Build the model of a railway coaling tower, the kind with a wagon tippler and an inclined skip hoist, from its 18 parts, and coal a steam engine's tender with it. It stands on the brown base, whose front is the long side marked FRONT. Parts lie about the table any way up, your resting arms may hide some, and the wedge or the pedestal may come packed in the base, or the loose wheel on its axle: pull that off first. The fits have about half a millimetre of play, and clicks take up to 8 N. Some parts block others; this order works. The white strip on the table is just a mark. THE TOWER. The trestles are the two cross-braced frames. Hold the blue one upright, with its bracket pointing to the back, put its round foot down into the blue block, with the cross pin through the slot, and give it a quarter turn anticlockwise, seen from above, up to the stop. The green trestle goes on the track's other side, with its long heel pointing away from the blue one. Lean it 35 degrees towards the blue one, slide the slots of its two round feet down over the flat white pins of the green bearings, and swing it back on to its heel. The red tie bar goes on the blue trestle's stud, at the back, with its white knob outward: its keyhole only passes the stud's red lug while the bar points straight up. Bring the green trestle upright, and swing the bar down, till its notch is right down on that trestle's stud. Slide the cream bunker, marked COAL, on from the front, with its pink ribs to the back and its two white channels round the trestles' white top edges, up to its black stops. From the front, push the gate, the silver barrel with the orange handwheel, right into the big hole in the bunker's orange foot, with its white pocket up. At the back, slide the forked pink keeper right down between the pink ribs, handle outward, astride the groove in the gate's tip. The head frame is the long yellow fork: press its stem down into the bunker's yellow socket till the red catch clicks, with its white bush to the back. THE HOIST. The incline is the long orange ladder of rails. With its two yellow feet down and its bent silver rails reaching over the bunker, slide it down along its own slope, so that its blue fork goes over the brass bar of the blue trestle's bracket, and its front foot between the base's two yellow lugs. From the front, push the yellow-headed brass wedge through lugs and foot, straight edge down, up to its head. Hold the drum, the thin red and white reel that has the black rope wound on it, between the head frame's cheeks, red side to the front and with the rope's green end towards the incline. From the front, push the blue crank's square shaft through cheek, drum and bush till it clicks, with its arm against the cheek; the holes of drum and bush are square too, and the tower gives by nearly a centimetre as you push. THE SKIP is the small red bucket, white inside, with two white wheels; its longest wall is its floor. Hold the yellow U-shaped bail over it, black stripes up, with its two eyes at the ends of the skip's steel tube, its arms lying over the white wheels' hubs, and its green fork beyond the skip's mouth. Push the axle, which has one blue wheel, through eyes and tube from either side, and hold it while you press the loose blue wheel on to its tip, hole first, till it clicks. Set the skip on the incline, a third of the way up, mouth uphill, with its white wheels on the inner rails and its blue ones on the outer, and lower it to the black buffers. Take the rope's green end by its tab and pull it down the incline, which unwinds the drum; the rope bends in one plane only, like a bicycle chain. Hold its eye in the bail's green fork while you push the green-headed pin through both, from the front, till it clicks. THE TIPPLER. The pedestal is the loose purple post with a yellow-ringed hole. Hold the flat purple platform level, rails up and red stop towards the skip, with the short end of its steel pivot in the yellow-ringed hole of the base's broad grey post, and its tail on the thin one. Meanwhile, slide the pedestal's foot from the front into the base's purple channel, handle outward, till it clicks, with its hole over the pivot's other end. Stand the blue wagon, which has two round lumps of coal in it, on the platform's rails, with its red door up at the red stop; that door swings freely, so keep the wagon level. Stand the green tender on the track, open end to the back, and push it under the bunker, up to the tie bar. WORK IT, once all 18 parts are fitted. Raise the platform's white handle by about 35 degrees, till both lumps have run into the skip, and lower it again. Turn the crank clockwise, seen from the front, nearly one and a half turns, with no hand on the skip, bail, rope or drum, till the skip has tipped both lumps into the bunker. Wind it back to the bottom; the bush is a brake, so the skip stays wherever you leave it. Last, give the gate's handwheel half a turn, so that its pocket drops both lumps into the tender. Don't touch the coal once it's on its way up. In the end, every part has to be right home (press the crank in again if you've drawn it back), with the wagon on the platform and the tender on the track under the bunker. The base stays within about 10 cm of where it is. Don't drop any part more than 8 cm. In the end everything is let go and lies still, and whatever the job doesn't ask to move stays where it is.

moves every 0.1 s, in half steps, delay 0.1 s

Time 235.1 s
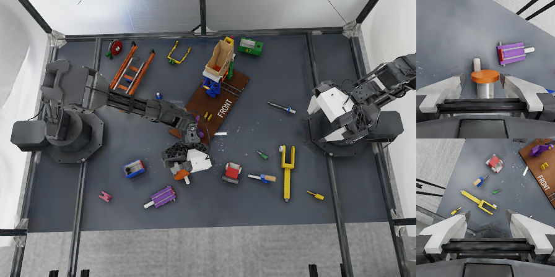C573 R562671306456587478456500590062 L473735289485582445410465472062

L486520492
L486520492
L486518492
L484514496
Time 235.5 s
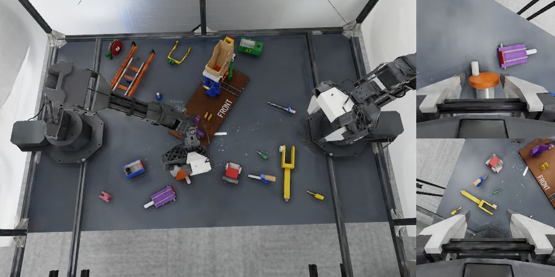C573 R562671306456587478456500590062 L472737288485582445410465472062

L487510499
L487508499
L487506502
L487506502
L488506500
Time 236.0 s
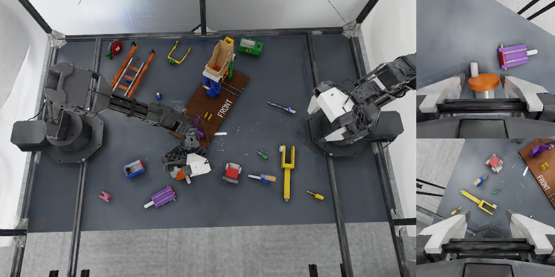C573 R562671306456587478456500590062 L471738288485582445411465472062

L493504501
L495502502
L497502501
hold
